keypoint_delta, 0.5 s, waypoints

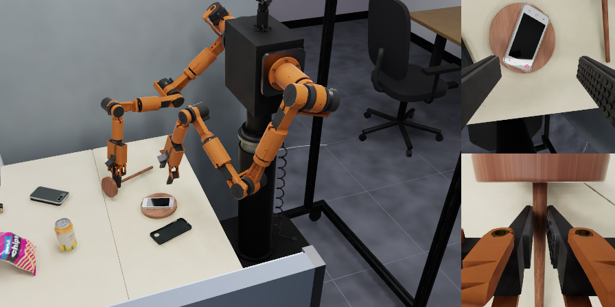R -472 1276 1643, -11 98 -14, -79 0 61, 11. L -249 1151 1535, -29 93 23, -40 -34 85, 70. Base. Camera 1319, 0 56 83, 100 0 0

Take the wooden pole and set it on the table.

R500472498492501506509501493 L500500500498498504502502496 B500500500
